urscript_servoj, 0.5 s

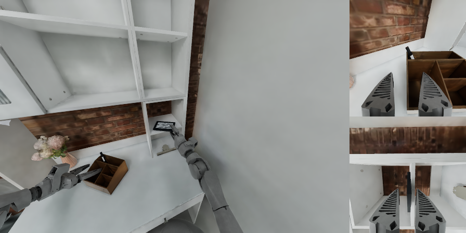R joints -60 5 -14 -104 85 -13 -5, 637 41 270, 90 43 1, 0 2 -100, 58. L joints 76 40 -33 -73 -23 5 -52, 456 570 76, 81 -24 -53, -29 -96 0, 97. Base. Camera 48 24 716, 87 -1 -49, 0 -100 1
servoj([-1.0545, 0.0854, -0.2404, -1.8185, 1.4826, -0.2309, -0.0826]) # right
rq_move(132) # right
servoj([1.3304, 0.7020, -0.5801, -1.2738, -0.4035, 0.0868, -0.9071]) # left
rq_move(48) # left
set_base([0.000, 0.000, 0.0000])

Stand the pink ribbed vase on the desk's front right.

servoj([-1.0912, 0.0854, -0.2041, -1.8577, 1.4742, -0.2385, -0.0782]) # right
rq_move(128) # right
servoj([1.3313, 0.6986, -0.5797, -1.2764, -0.4035, 0.0859, -0.9032]) # left
rq_move(47) # left
set_base([0.000, 0.000, 0.0001])
